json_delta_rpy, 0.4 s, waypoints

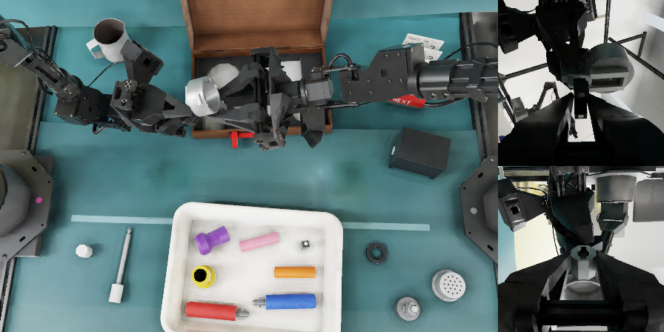R 129 55 173, -4 95 -30, -100 -4 2, 23. L 126 100 162, -20 -88 43, -3 44 90, 13. Camera -159 -11 792, 30 3 -95, 2 -100 -2

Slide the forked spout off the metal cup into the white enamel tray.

{"right": {"position": {"x": -1.0, "y": 3.1, "z": 5.0}, "rotation": {"roll": 0.6, "pitch": 0.5, "yaw": 0.0}, "grip": 0.00}, "left": {"position": {"x": -1.2, "y": 0.0, "z": -7.0}, "rotation": {"roll": 1.4, "pitch": 1.0, "yaw": -0.1}, "grip": 0.00}}
